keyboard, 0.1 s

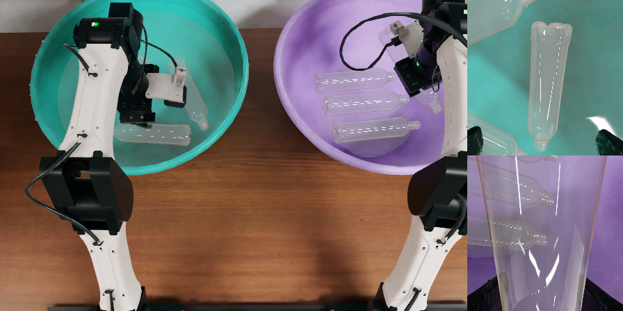R 372 698 440, 25 95 19, 90 -30 32, 50. L -194 737 407, 6 100 3, -1 3 -100, 77. Camera 900, -2 93 37, 100 2 0

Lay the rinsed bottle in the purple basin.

R> d1 f2 x42 L> f2
